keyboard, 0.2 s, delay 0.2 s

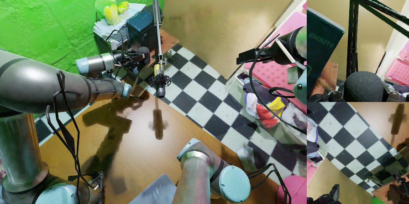R 344 356 333, -3 87 49, -100 1 -9, 87. L -26 554 546, 86 17 48, 50 -47 -73, 64. Camera 928, 4 90 43, 100 -4 0

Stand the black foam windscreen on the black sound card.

L> a7 f15 w3 i6 q1 j1 x39
